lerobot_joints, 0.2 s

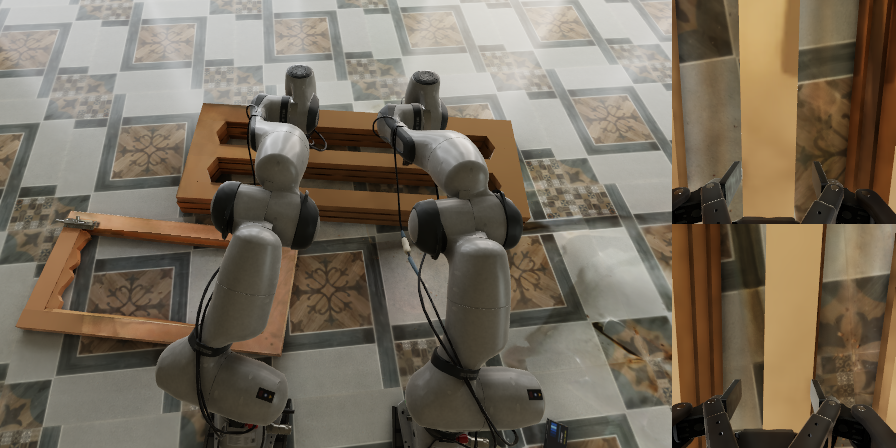R joints 5 54 1 -65 -2 122 94, 783 -172 106, 6 -2 -100, -100 -3 -6, 75. L joints -13 57 14 -62 -12 120 -92, 779 171 96, 3 2 -100, 100 2 3, 75. Camera -88 34 1187, 48 1 -88, 6 -100 2
{"right_j1.pos": 4.6, "right_j2.pos": 54.0, "right_j3.pos": 1.1, "right_j4.pos": -64.6, "right_j5.pos": -2.2, "right_j6.pos": 122.1, "right_j7.pos": 93.7, "right_grip.pos": 84, "left_j1.pos": -13.4, "left_j2.pos": 56.9, "left_j3.pos": 13.9, "left_j4.pos": -62.3, "left_j5.pos": -12.4, "left_j6.pos": 119.5, "left_j7.pos": -92.0, "left_grip.pos": 84}

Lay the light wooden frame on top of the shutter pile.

{"right_j1.pos": 4.3, "right_j2.pos": 53.0, "right_j3.pos": 1.6, "right_j4.pos": -64.9, "right_j5.pos": -1.7, "right_j6.pos": 119.1, "right_j7.pos": 93.8, "right_grip.pos": 100, "left_j1.pos": -13.8, "left_j2.pos": 55.4, "left_j3.pos": 14.2, "left_j4.pos": -63.0, "left_j5.pos": -12.1, "left_j6.pos": 117.0, "left_j7.pos": -92.2, "left_grip.pos": 100}
